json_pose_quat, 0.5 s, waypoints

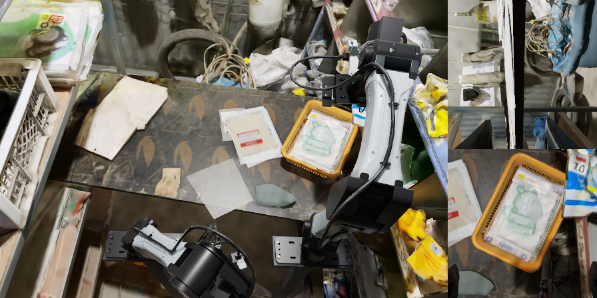R 281 -280 311, 47 -2 -88, -1 -100 2, 98. L 50 42 6, 99 -9 -14, -14 0 -99, 40. Camera -255 -11 883, 56 3 -83, 4 -100 -1
{"right": {"position": [0.281, -0.280, 0.311], "rotation": [0.009, 0.971, -0.004, 0.240], "gripper": 0.098}, "left": {"position": [0.050, 0.042, 0.006], "rotation": [0.437, -0.513, 0.554, -0.489], "gripper": 0.040}}

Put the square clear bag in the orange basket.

{"right": {"position": [0.281, -0.280, 0.312]}, "left": {"position": [0.110, 0.040, 0.014], "rotation": [0.447, -0.488, 0.568, -0.490], "gripper": 0.038}}
